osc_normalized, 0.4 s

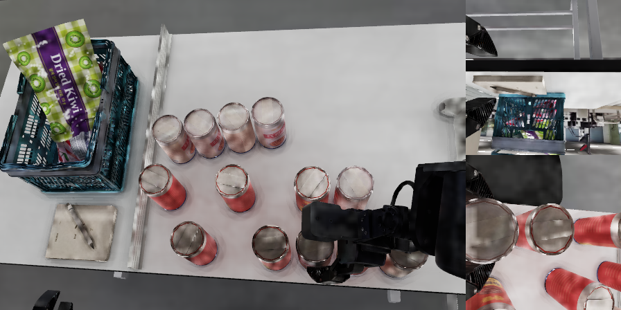R 282 -221 73, 2 53 -85, 100 -5 0, 64. L 183 289 32, 95 -4 -31, 31 -2 95, 54. Camera 145 -206 866, 38 16 -91, 3 -99 -16

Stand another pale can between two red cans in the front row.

[0.000, 0.004, 0.000, 0.002, -0.003, 0.000, -0.61, 0.000, 0.000, 0.000, 0.000, 0.000, 0.000, -0.10]
